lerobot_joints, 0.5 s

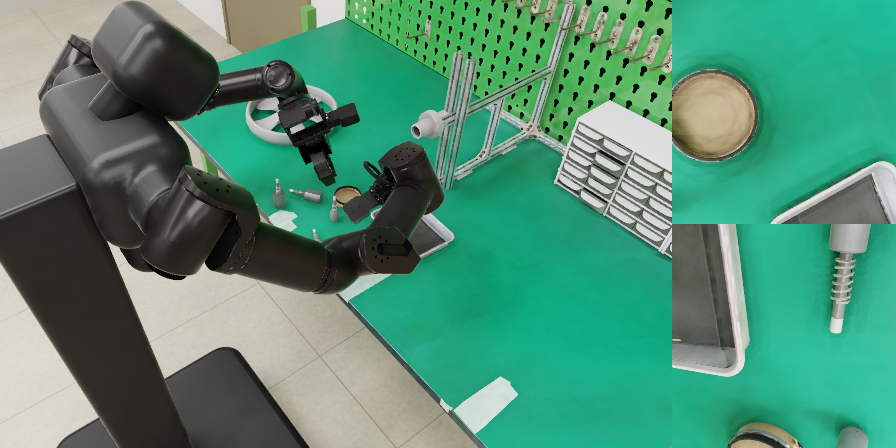R joints -50 -15 44 -57 80 -56 41, 571 -34 85, 31 36 -88, -3 93 37, 21. L joints -45 30 -44 -86 89 75 43, 507 141 87, 35 -16 -93, -41 -91 0, 12. Camera -158 -785 1059, 42 57 -71, 81 -59 0
{"right_j1.pos": -49.9, "right_j2.pos": -14.7, "right_j3.pos": 44.0, "right_j4.pos": -57.4, "right_j5.pos": 80.3, "right_j6.pos": -56.2, "right_j7.pos": 41.4, "right_grip.pos": 19, "left_j1.pos": -44.7, "left_j2.pos": 30.1, "left_j3.pos": -44.5, "left_j4.pos": -85.6, "left_j5.pos": 88.8, "left_j6.pos": 75.3, "left_j7.pos": 42.7, "left_grip.pos": 11}

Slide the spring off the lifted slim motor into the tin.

{"right_j1.pos": -51.2, "right_j2.pos": -11.4, "right_j3.pos": 47.2, "right_j4.pos": -49.5, "right_j5.pos": 85.9, "right_j6.pos": -52.9, "right_j7.pos": 34.0, "right_grip.pos": 0, "left_j1.pos": -52.8, "left_j2.pos": 21.9, "left_j3.pos": -51.7, "left_j4.pos": -69.8, "left_j5.pos": 75.5, "left_j6.pos": 70.9, "left_j7.pos": 28.1, "left_grip.pos": 0}
